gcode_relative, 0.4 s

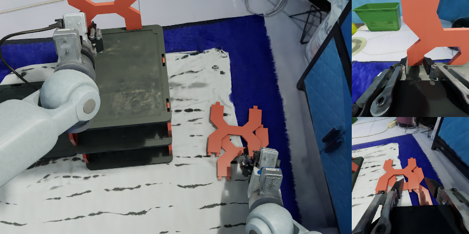R 437 -180 62, 76 -17 -62, -23 -97 -2, 57. L 687 218 349, 85 -1 -52, -2 -100 0, 35. Camera 109 79 1188, 37 -4 -93, -12 -99 0

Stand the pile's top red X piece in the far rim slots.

T1 G91 G1 X0.0 Y0.0 Z0.0 A0.0 B0.0 C0.0 S57.6
T2 G91 G1 X-3.1 Y0.0 Z-2.7 A-0.2 B-6.2 C0.0 S0.0
